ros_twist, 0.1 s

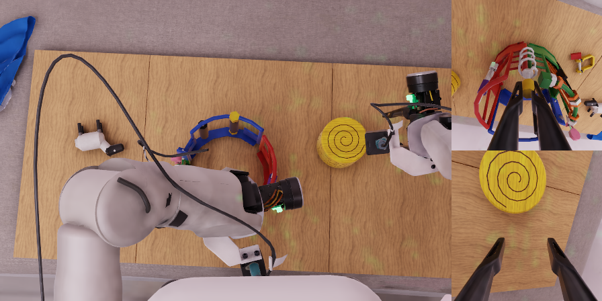R 333 -223 117, 23 35 -91, 95 11 29, 41. L 210 7 152, 0 0 -100, -20 98 0, 10. Camera 141 26 1058, 18 0 -98, -3 -100 0

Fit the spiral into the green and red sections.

right_twist: {linear: {x: 0.000, y: 0.000, z: 0.000}, angular: {x: 0.00, y: 0.00, z: 0.00}}
right_gripper: {position: 0.042}
left_twist: {linear: {x: -0.005, y: 0.003, z: 0.004}, angular: {x: 0.06, y: -0.02, z: -1.06}}
left_gripper: {position: 0.000}
